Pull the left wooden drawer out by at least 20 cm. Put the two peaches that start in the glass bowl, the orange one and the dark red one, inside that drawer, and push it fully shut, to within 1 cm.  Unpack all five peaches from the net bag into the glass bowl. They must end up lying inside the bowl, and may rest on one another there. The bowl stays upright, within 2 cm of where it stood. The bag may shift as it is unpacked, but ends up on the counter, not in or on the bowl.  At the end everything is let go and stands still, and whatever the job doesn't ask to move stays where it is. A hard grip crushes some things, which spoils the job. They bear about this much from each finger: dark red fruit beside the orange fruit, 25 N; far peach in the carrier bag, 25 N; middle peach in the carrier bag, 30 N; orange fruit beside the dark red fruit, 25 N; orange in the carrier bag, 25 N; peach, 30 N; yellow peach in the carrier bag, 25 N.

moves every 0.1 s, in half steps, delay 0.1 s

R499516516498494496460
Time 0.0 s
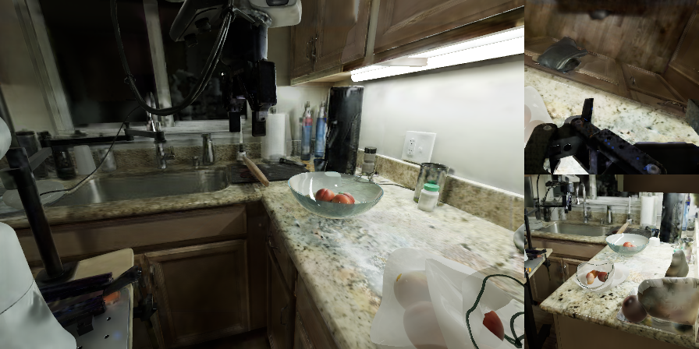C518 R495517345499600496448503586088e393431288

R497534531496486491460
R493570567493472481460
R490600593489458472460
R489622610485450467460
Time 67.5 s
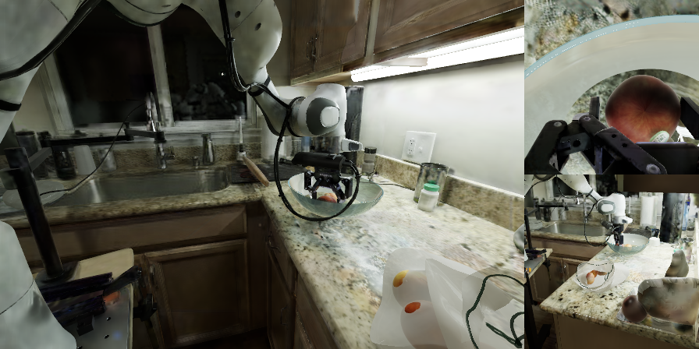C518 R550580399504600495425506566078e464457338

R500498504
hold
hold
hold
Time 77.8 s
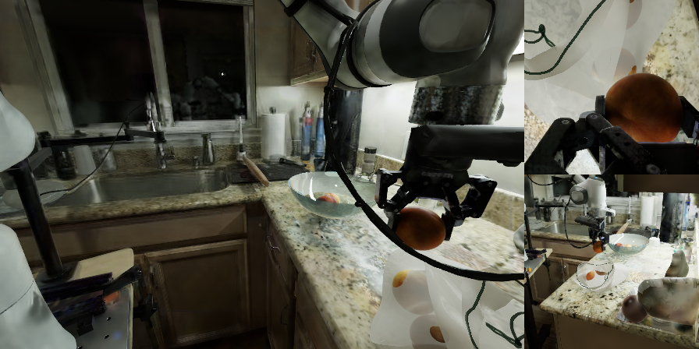C518 R564554330501600503404500527069e456440309

R506496677515512488500
R511498673515512488500
R515504673515512488500
R517510674515512491500
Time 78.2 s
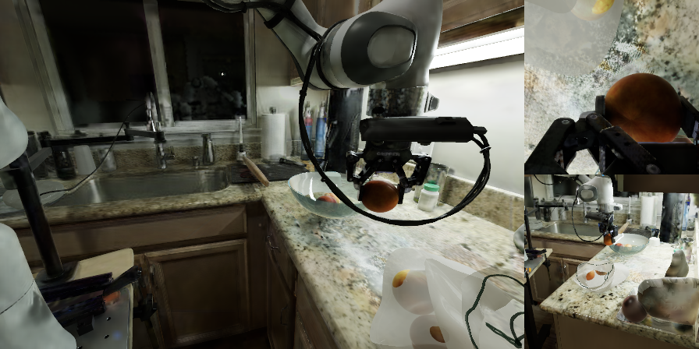C518 R563552357506600508405504530069e455440315

R519514678515512491500
R521518679515512491500
R521522682515512491500
R524532682515512491500
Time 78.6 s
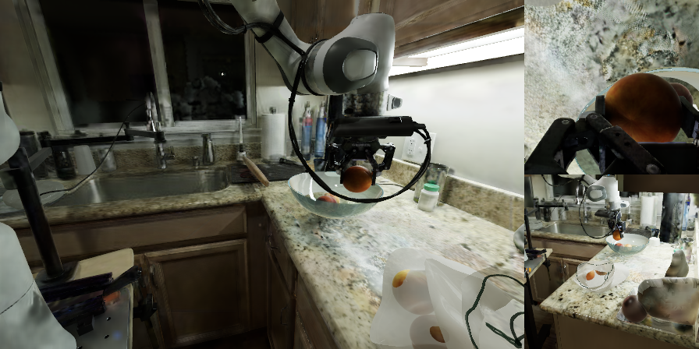C518 R562552386511598514406505534069e458445323

R524538682515510488500
R527552676515510488500
R528564675515510488500
R533580652513510487500
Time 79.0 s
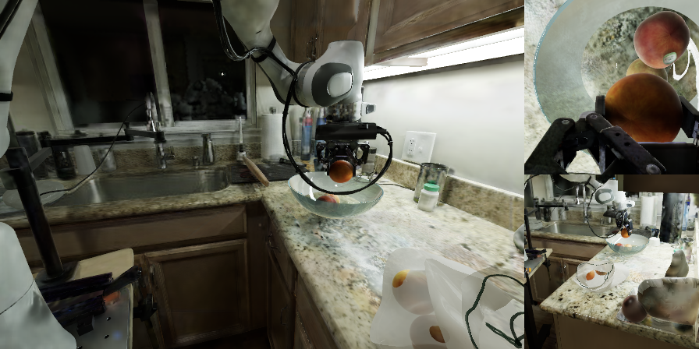C518 R561557412515597520408507538069e462452333

R540592630513508487500
R547604594509506489500
R552608564508506491500
R551592540504506493500
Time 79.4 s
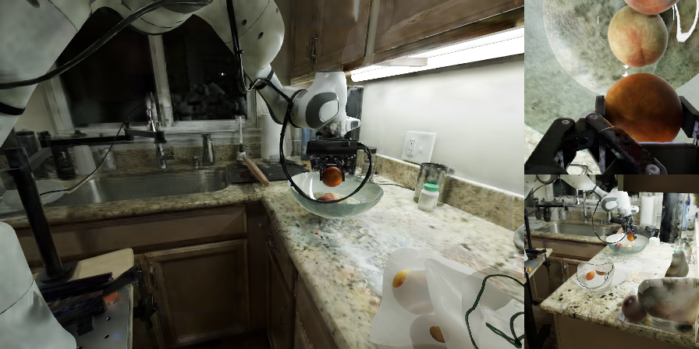C518 R563570427518595523409508540069e467463341

R545574529504504493500
R536544521504504493500
R526524514503502495500
R520512510
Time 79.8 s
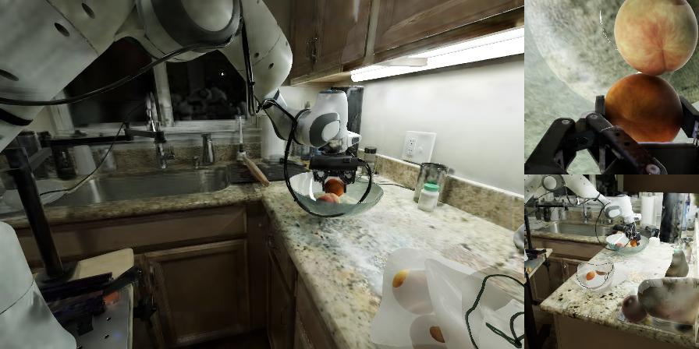C518 R567579430519595524409508541069e471471344

R513506506502502497500
R510506504
R508508503498502499500
R506508502498502499511
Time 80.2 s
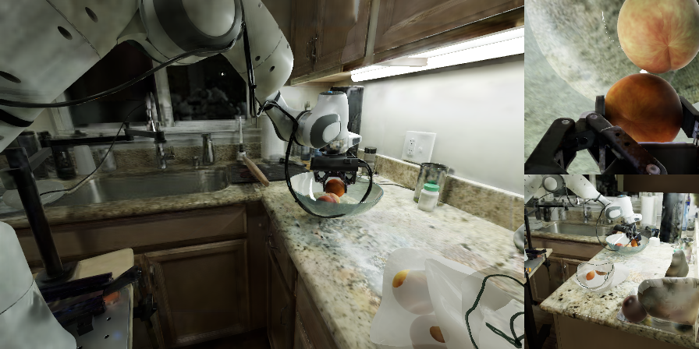C518 R567579430520595524409508541069e471472344

R504510500497502501511
R504510500497502501509
R503512499
R504514498
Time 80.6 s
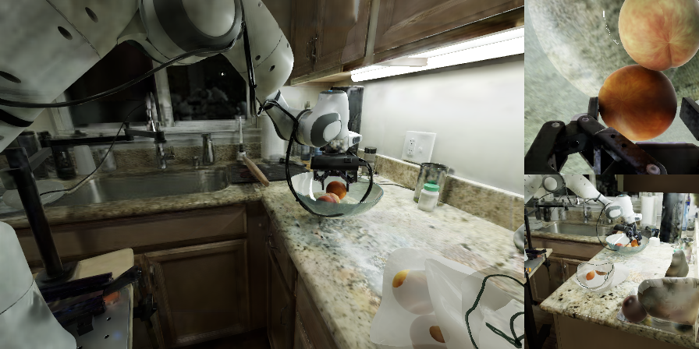C518 R568578430520595524409508541080e471472344

R504516498
R503514499
R503510499
R502506501
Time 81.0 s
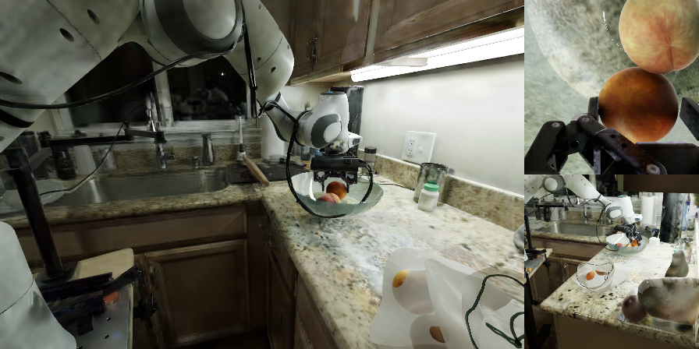C518 R568580430519595523409508541080e472473345

hold
hold
hold
hold
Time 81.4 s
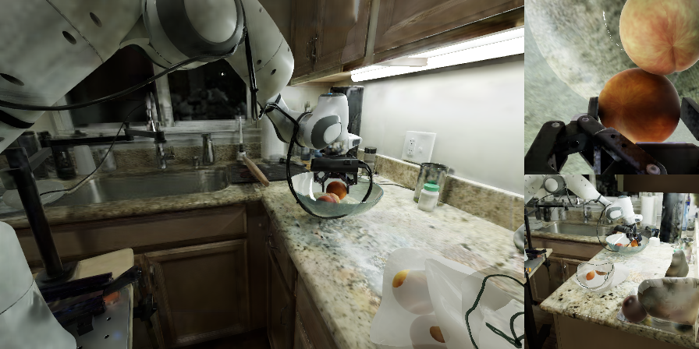C518 R568580430520595523409509541080e472473345

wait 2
R494478494
R490456489
R484420459499502502508
R476388430498504503508
R471388382496508507506
R466400345494512510500
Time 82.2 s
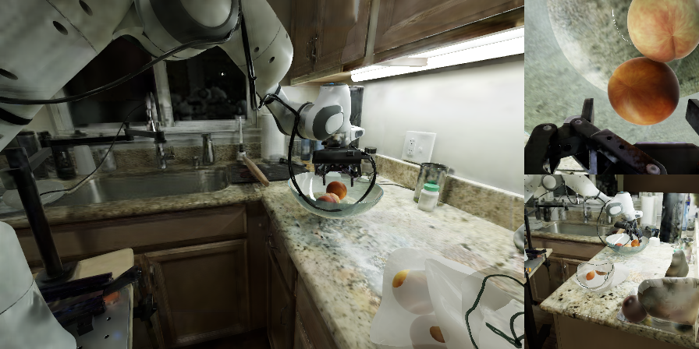C518 R569569426521595522410510543088e469467341

R463428317494514513500
R459450308493514515500
R454468309495512516500
R453476313496510514500
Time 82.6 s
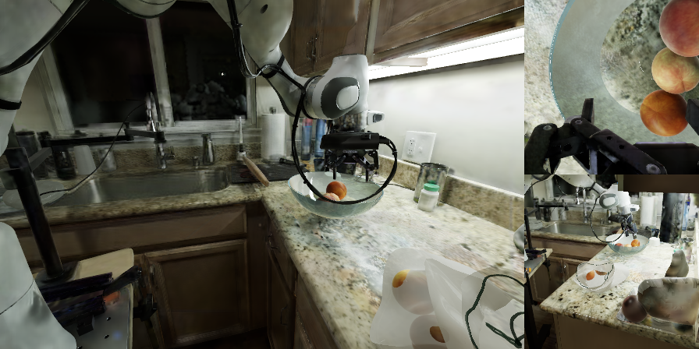C518 R570560400518597515414508551088e465454331

R452482320497510512500
R452484322497510512500
R453488325499510513500
R454490326499508513500
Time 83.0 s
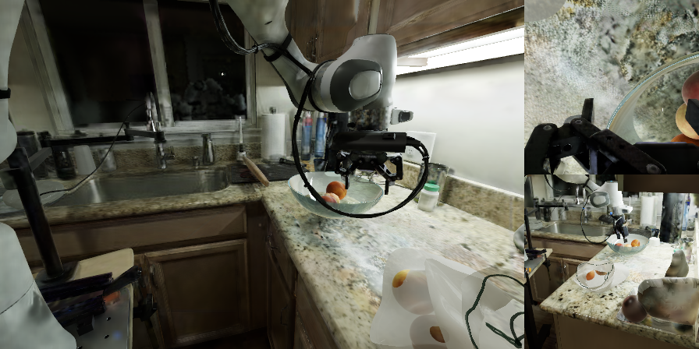C518 R569559376514598510417506556088e461447323

R458492328500508512500
R458494331498508511500
R459498334498510511500
R460502337500510512500
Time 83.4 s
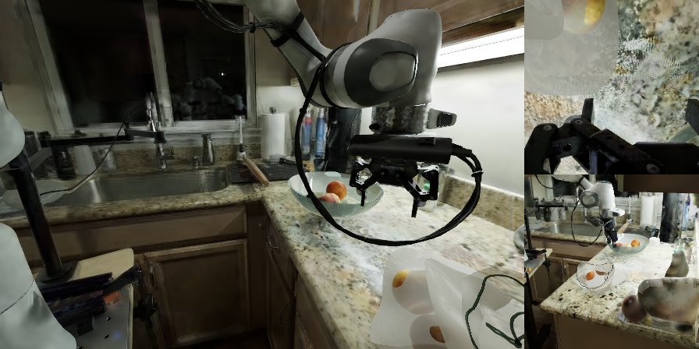C518 R568559349509599505421504562088e459443316

R463508339500510512500
R465514340501510510500
R469524345499508509500
R470532350499508509500
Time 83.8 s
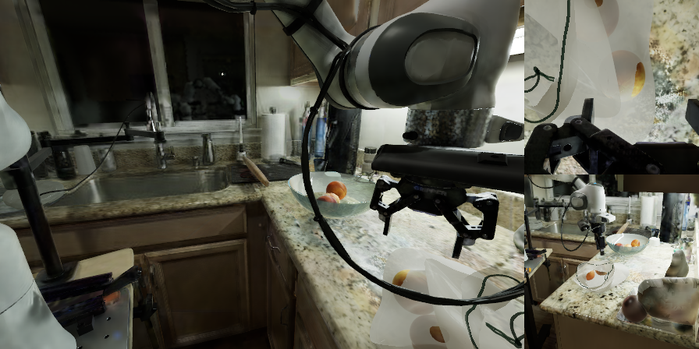C518 R566561323504600501426502568088e458441310

R473532383500506507500
R477532414501504506500
R482526458
R487518487
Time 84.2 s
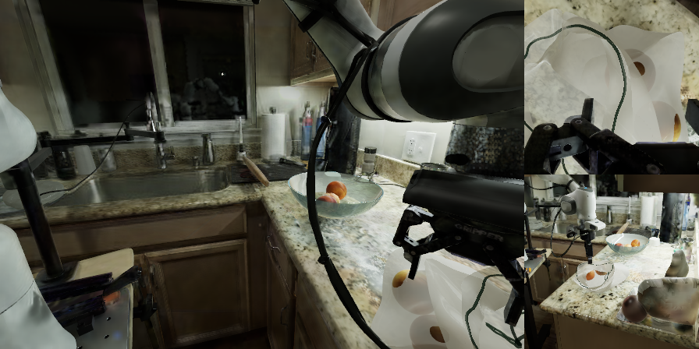C518 R564565302500600498431501572088e459441306

R491512504504496500500
R491506506504494500500
R493504507504494500500
R493504507504496500500
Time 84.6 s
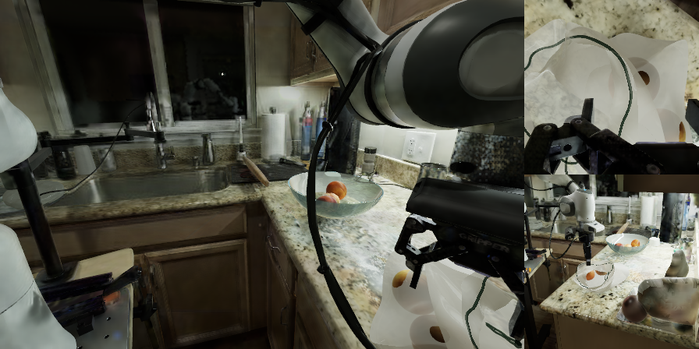C518 R563566302500600498430501572088e460441305

R493504507
R492504505
R494502501
hold
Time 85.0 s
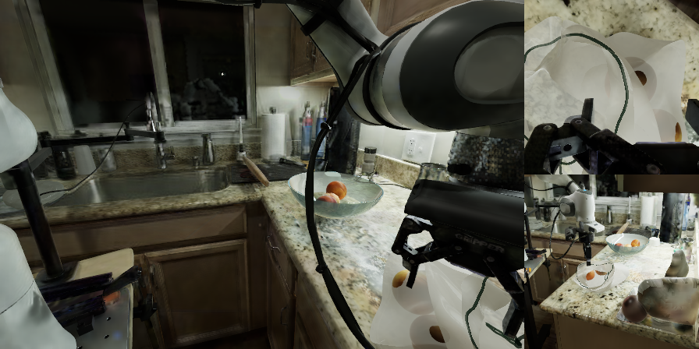C518 R562567303499600500429500571088e460441305

hold
hold
hold
hold
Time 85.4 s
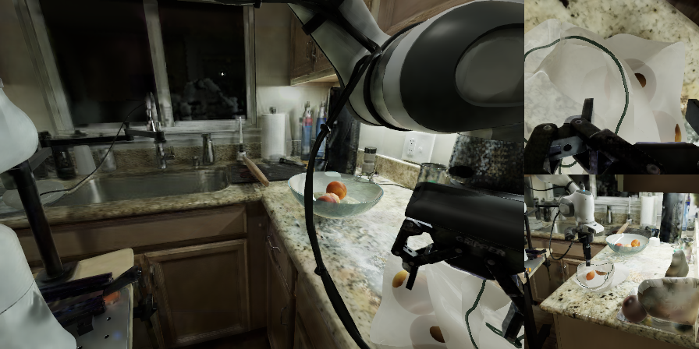C518 R562567302499600500429499571088e460441305

hold
hold
hold
hold
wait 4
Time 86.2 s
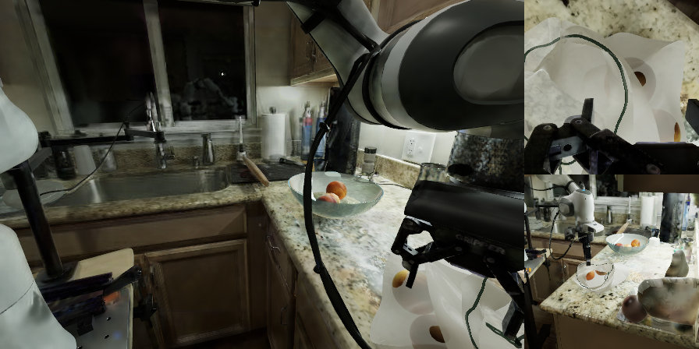C518 R562566303500600500429499571088e459441305

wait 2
R511524502500500496500
R518548502499500490500
R518582502501498491500
R513608501
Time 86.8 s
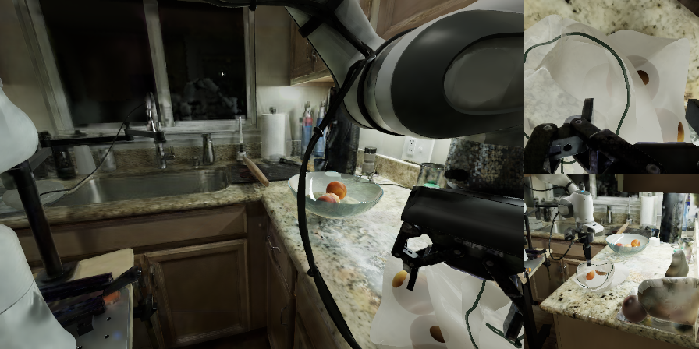C518 R563568303503600500430502571088e460442305

R510612499
R511606498
R514574497
R515546498
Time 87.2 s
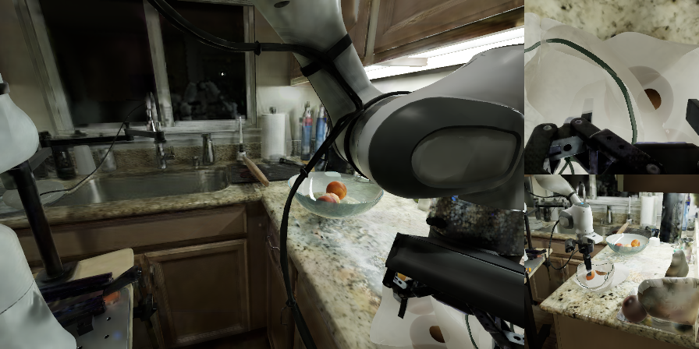C518 R563584303504600501430503571088e466446306

R513522499501498503477
R512510500500498504477
R509508501500498504480
R507510500500498507490
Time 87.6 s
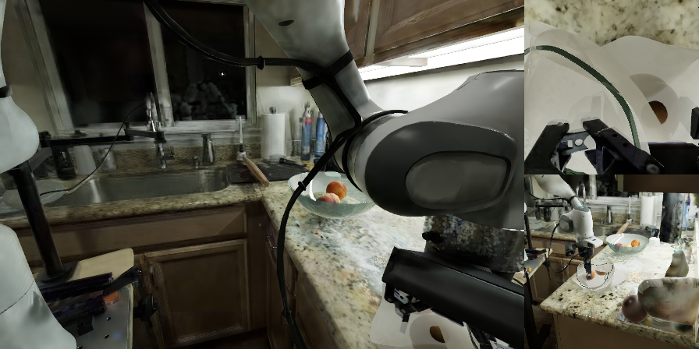C518 R563585303504600500430503571071e467448306

R504510500500498507500
R503510499500498507500
R505496503499498513500
R507480507500498519500
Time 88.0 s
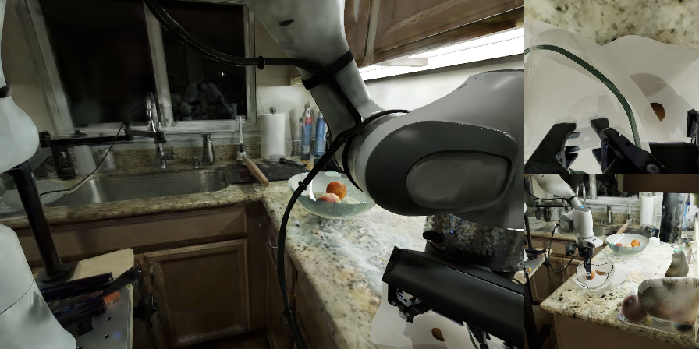C518 R562585303503600501430502571066e467447306

R513434509498498518500
R522392507499500513500
R521356501497500508500
R510334495497500505500
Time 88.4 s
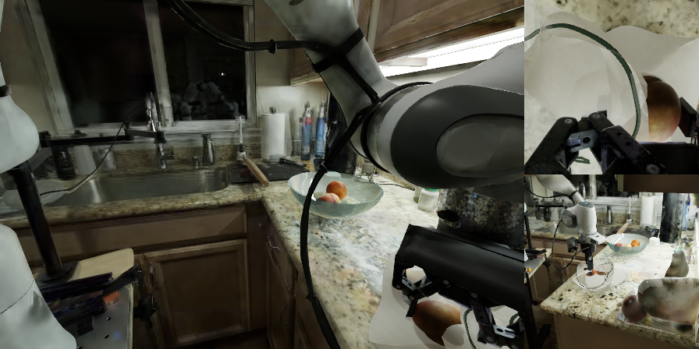C518 R564575305498600502429497570066e465445306

R510354492496500500500
R511384490495502497500
R508434491494502498500
R504472490494502501500
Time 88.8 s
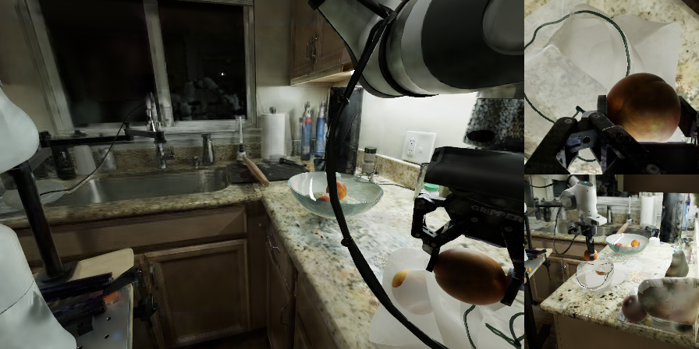C518 R567555305502600503429499570066e458440305

R499494490492502505500
R499502490492502505500
R499502490492502505500
R498500492494502506500
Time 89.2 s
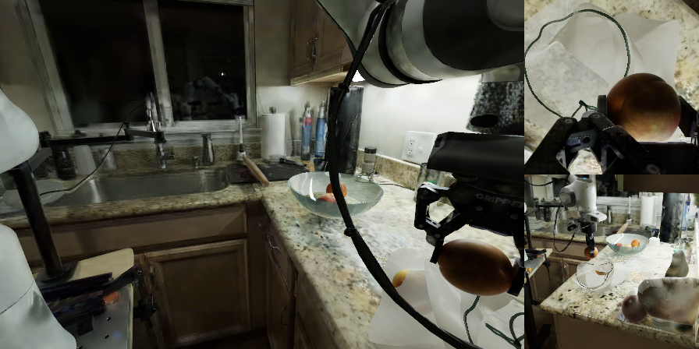C518 R567554305502600503429500570066e456439304

R500500493495502504500
R502500497
R507498500
R507498500
